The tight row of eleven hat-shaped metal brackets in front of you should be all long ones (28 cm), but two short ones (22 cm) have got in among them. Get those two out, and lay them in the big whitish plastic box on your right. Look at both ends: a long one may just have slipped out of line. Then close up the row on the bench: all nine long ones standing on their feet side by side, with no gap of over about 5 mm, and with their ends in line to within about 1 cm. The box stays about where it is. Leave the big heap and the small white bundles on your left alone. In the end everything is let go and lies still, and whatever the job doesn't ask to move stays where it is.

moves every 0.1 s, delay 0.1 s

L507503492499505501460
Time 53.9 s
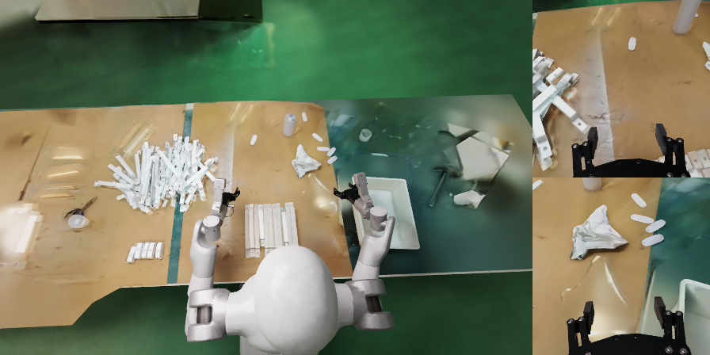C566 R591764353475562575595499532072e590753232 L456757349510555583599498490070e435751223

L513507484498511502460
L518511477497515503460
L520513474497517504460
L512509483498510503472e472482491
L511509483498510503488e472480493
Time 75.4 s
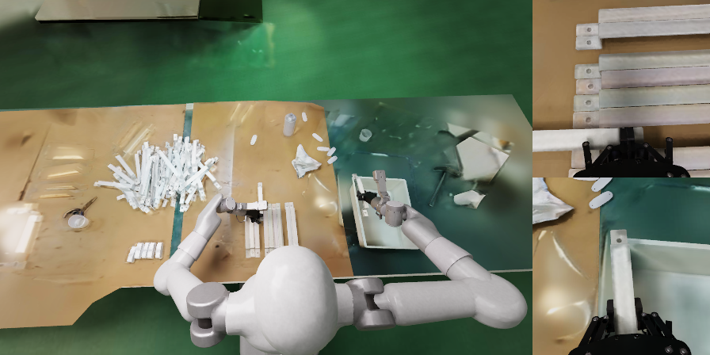C566 R617770347492578562599502511023e641671244 L494804329561579503506500400000e417734259

R527497490500500498490 L500500514
R529497488 L499501517
R537498485500499499490e496486492 L500499520e507493519
R526498490e499495491 L500499514e504492515
R525496492 L498499515
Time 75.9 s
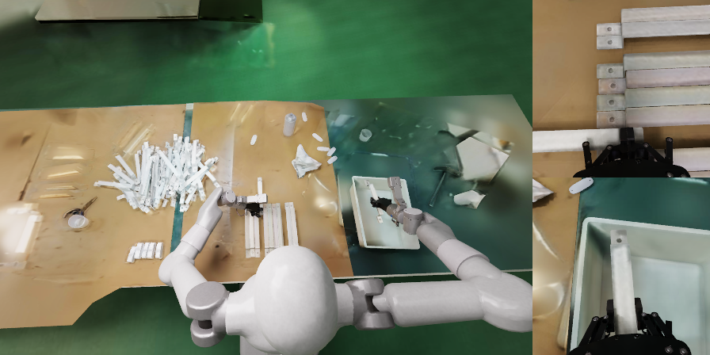C566 R631770340492579561599501513023e638659244 L494804337561579503506500400000e420732266

R529496489 L499500518
R536498485500499498490 L500499521
R525499490e501499492 L500499514
R525504490e503506492 L499499514
R526507490 L499500518
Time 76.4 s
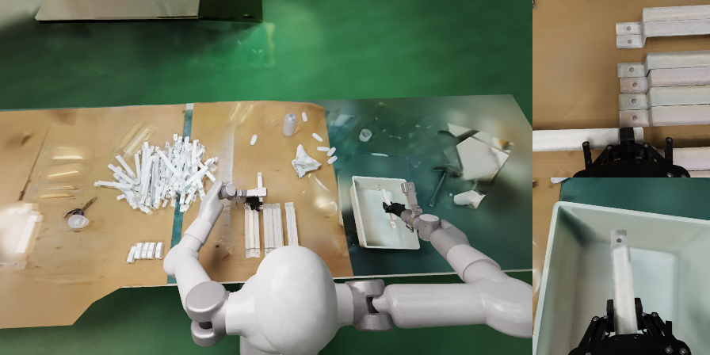C566 R645770333491579561599500515023e638658242 L493804345561579503506500400000e424730272

R527509488 L500499518e510490518
R519519491500499500490 L499486503e493489505
R514528493 L497475490
R507529495 L490478480500501501500
R502524497 L482486473
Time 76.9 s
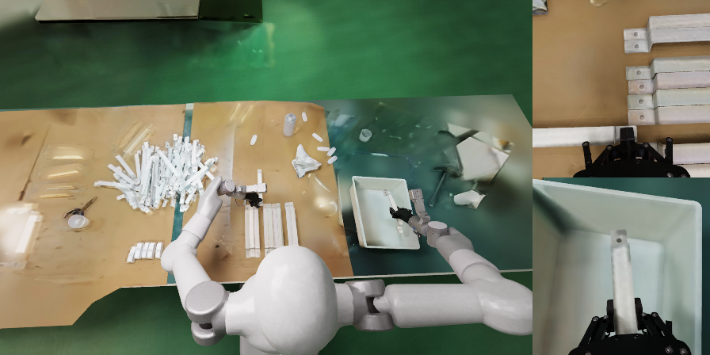C566 R654778330491579561599499516023e640664241 L492798346561579504506500400000e422727273

R500516500 L482492477500501501500
R500515500 L481495477500501502500
R501516501 L479496475500500502500
R500516500 L477497475500500502500e475485479
R500516500 L477497474500500502500e476483480
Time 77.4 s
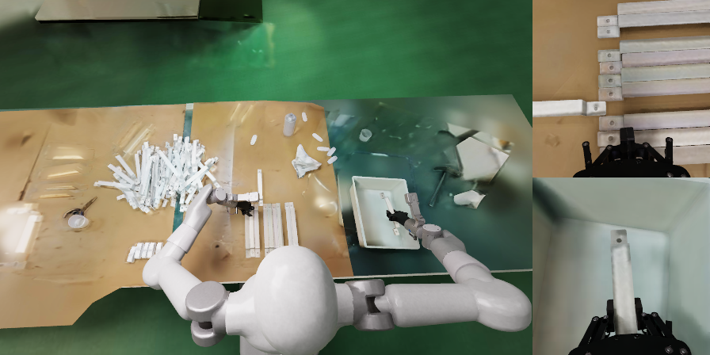C566 R654787329491579561599500516023e642672242 L482794334559581503505500400000e409723262

R500517500 L475497473500500503500
R500517500 L477497473
R500517500 L477497474499500502500
R501516501 L477497475500500503500
R500514501 L480497478
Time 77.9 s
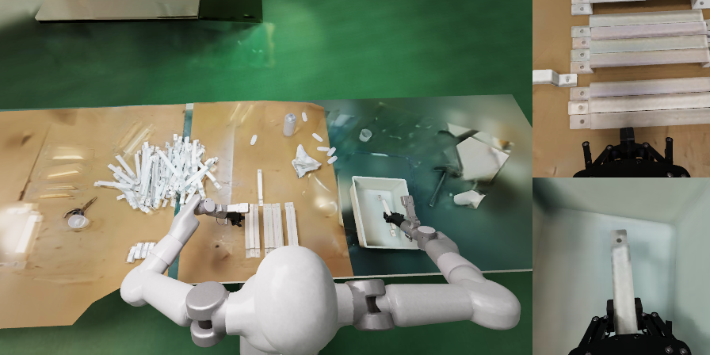C566 R654795329491579561599499516023e643680241 L470792321556583503505500400000e399716251

R500509501 L487498484
R501508501 L489498487499500501500
R501508501 L490498488
R500508501 L491499490500500501500
R500506501 L493499491
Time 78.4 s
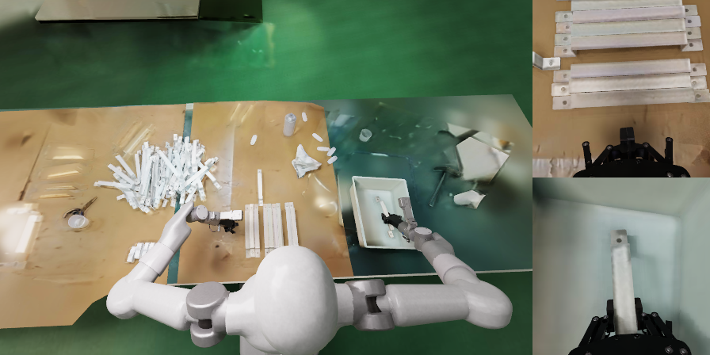C566 R654801329491579561599500516023e643685241 L463791313554584503505500400000e394710244

R500504501 L494499493
R500503501 L495499494
R501503501 L496499495500500501500
R501503501 L496499496
R500503501 L496499496
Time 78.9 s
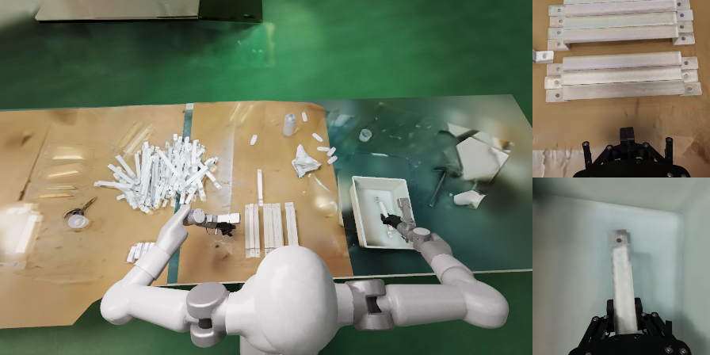C566 R654803329491579561599500515023e643688241 L460790310553585503505500400000e392707241

R500502501 L496500496
R500501501 L498500497
hold
hold
hold
